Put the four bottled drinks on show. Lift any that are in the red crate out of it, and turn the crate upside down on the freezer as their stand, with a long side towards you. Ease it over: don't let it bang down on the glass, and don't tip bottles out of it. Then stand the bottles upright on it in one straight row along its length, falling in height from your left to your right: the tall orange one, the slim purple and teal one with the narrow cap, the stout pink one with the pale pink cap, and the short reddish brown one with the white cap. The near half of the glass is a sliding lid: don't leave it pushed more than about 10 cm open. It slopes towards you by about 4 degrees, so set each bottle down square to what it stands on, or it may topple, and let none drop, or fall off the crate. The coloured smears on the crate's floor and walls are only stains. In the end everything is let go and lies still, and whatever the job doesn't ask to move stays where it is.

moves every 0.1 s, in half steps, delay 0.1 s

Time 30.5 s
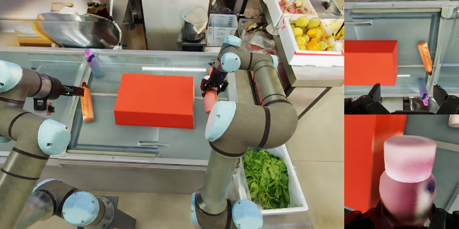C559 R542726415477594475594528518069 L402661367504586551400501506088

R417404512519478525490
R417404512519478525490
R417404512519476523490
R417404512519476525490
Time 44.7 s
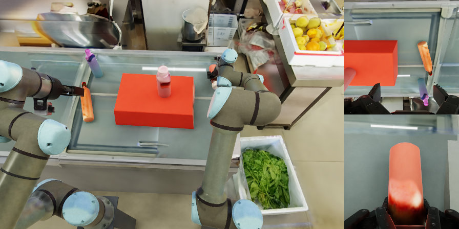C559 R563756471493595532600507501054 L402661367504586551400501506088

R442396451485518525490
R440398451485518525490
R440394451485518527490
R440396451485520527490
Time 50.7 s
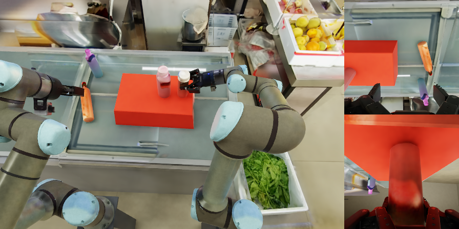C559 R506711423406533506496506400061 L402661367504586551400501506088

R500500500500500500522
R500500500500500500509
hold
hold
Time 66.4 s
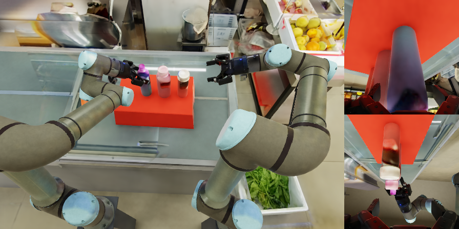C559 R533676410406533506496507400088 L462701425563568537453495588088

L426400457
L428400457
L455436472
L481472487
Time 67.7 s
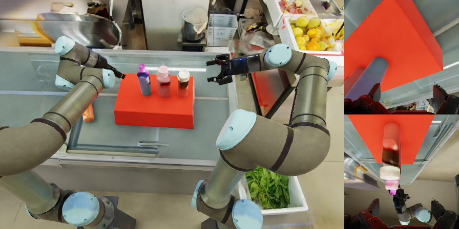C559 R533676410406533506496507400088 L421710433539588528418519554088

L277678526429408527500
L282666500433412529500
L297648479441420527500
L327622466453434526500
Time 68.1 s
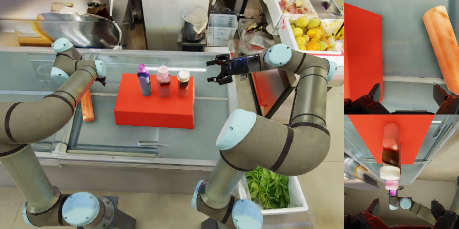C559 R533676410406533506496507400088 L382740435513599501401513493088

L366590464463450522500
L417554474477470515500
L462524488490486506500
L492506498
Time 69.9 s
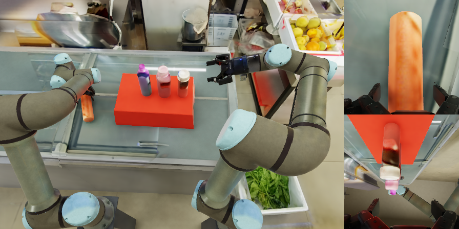C559 R533676410406533506496507400088 L365764427505599486405500469088

L502518496500500500460
L502508498500500500460
L502502500500500500460
L502500500500500500460
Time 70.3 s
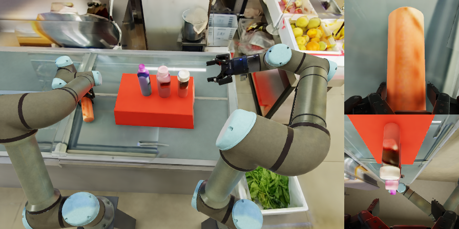C559 R533676410406533506496507400088 L365767427505599486405500469058

L500500500500500500460
L500500500500500500460
L500500500500500500460
hold
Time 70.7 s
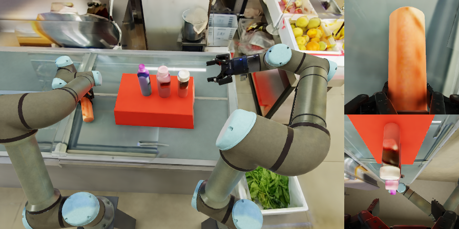C559 R533676410406533506496507400088 L365767427505599486405500469058

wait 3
L502470500
L506440500502502500490
L530408503512506497490
L554402504522510493490
L572400503528512491490
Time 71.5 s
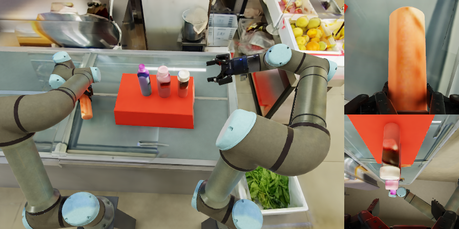C559 R533676410406533506496507400088 L370754427506599492404504472058

L572400501530512491490
L574400501530514491490
L574400501531514489490
L574400503531514489490
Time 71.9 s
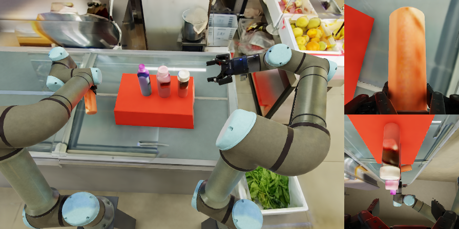C559 R533676410406533506496507400088 L383737427512599509403514482057

L574400501531512489490
L574400501531512489490
L574400501531512489490
L574400501530512491490
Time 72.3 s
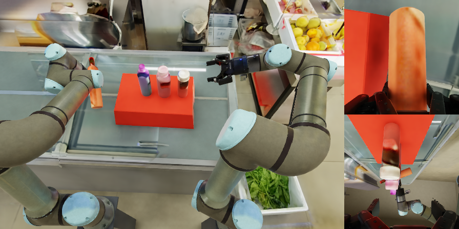C559 R533676410406533506496507400088 L396719427520594527403523492057

L574400501530512491490
L574400499530514491490
L574400499531514489490
L568410499526512491490
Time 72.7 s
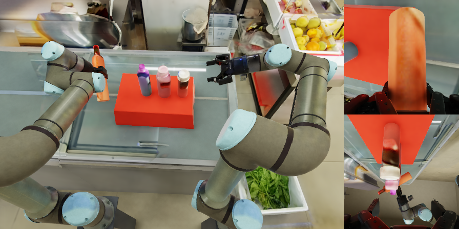C559 R533676410406533506496507400088 L409702427528586542404528505057

L558420501524510491490
L532454501514506495490
L514478501506502498490
hold
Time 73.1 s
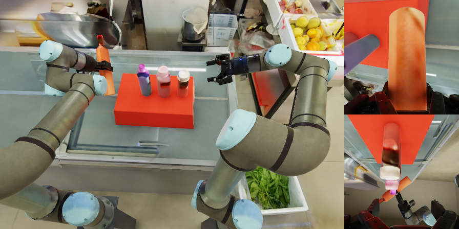C559 R533676410406533506496507400088 L417692427533581549406531512057

hold
L502496500
L502496500
L502496500
hold
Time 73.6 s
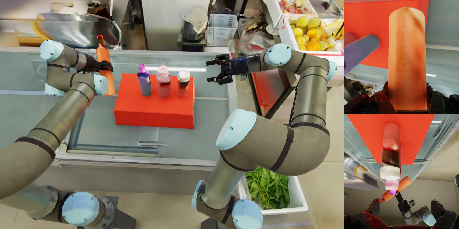C559 R533676410406533506496507400088 L417692427533581549406531512057

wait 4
L500500502502500500490
L504502508504502498490
L509506516508506496490
L517510527512508495490
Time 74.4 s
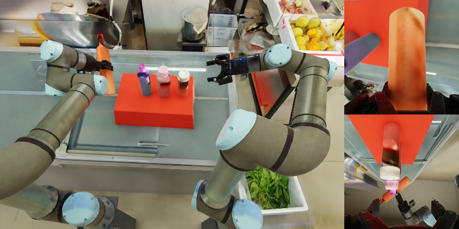C559 R533676410406533506496507400088 L418692429534579551406531514057

L521514533516510495490
L524516535520510493490
L526516537524514493490
L528516535526514493490
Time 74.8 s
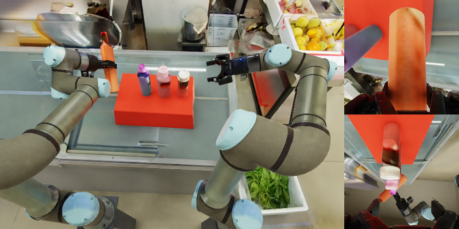C559 R533676410406533506496507400088 L422693435541570558409533525057

L529516533528516493490
L531518527530518493490
L531518521534520494490
L529518513536520496490
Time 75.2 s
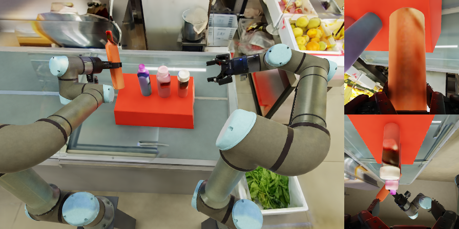C559 R533676410406533506496507400088 L428696441551556566414530542057

L528516503536518496490
L526516495534518496490
L525516485534518496490
L523518479534518498490
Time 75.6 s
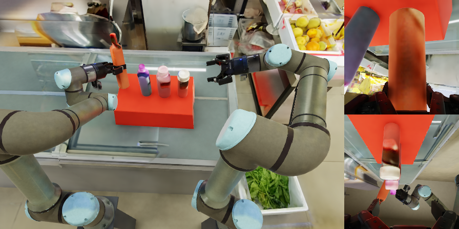C559 R533676410406533506496507400088 L433698440560538570421520557057

L521516471534516500490
L517516469532516501490
L516516465530514501490
L512516464526512501490
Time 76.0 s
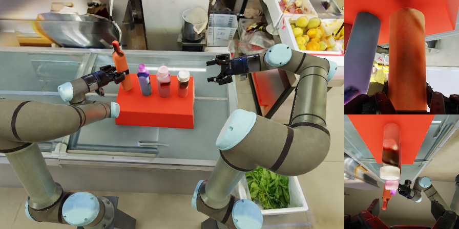C559 R533676410406533506496507400088 L437700435568523570427506568057

L510514466522510501490
L507512472518510501490
L505512478512506501490
L503510486508504500490
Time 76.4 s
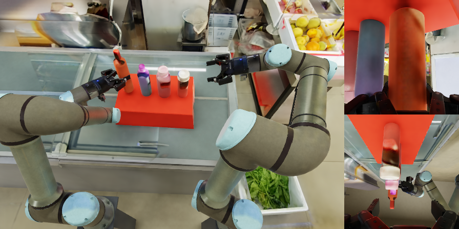C559 R533676410406533506496507400088 L438701430572514568431497573057

L500506494
L500506500
L498504500
hold
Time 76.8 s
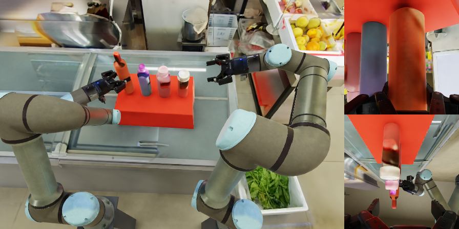C559 R533676410406533506496507400088 L439702429572513568432496573057

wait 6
L500502500
L500504500
L500504500
L500504500
L500504500
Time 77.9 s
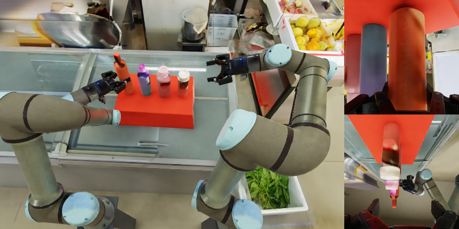C559 R533676410406533506496507400088 L439703429572513568432496573057

L500506502
L500506502
hold
L500502500
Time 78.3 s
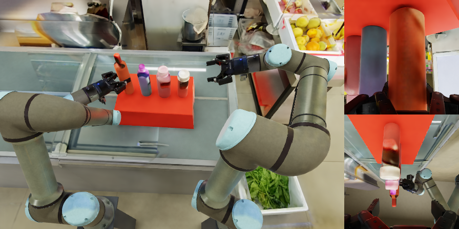C559 R533676410406533506496507400088 L439704429572513568432496573057

L500502500
hold
L502504500
L502504500
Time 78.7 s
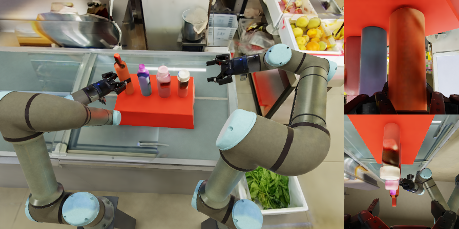C559 R533676410406533506496507400088 L439704429572513568432496573057

L500504500
L500504500
L500504500
L500504502
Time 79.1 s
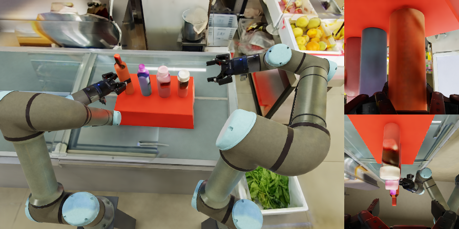C559 R533676410406533506496507400088 L439705429572513568432496573057

L500500500
hold
L500498498
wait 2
L500498500500500500529
L500498500500500500529
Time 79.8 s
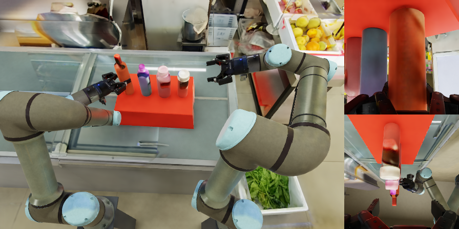C559 R533676410406533506496507400088 L439705429572513568432496573057

L500498500500500500529
L500500500500500500522
L500500500500500500509
hold
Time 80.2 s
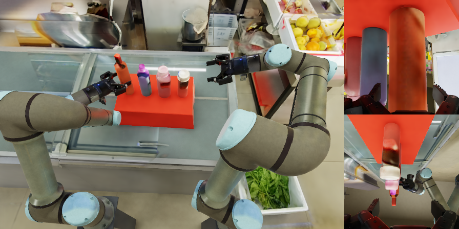C559 R533676410406533506496507400088 L439705429572513568432496573086

hold
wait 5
L479464479
L456430458
L439402443
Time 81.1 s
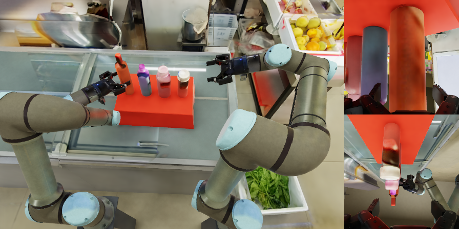C559 R533676410406533506496507400088 L435699425572513568432496573086

L439404443
L459404430
L480404419
L496404412
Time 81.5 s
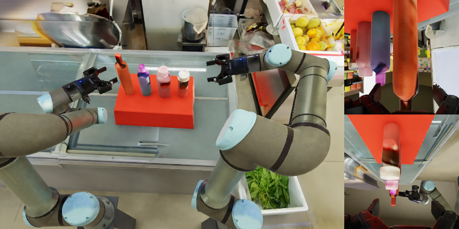C559 R533676410406533506496507400088 L427681413572513568432496573086

L496404412
L499440444
L499476476
hold
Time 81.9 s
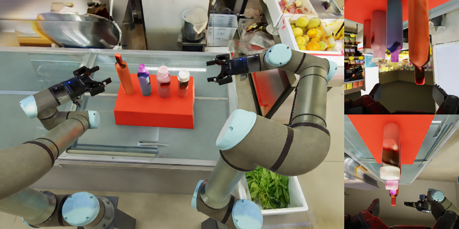C559 R533676410406533506496507400088 L427669402572513568432496573086

hold
hold
hold
hold
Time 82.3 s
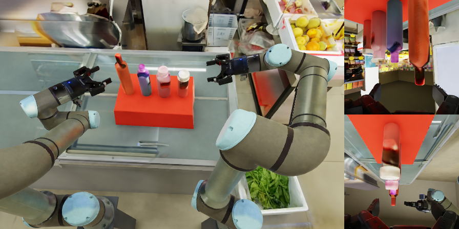C559 R533676410406533506496507400088 L427669402572513568432496573086

hold
hold
hold
hold
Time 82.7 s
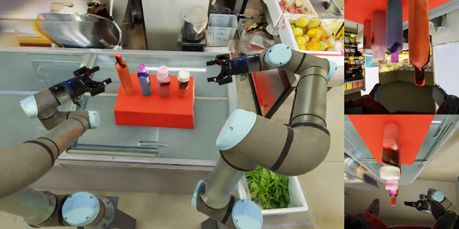C559 R533676410406533506496507400088 L427669402572513568432496573086

hold
hold
hold
hold
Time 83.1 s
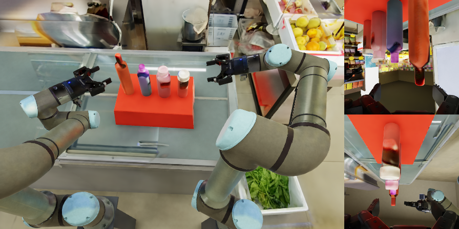C559 R533676410406533506496507400088 L427669402572513568432496573086

done
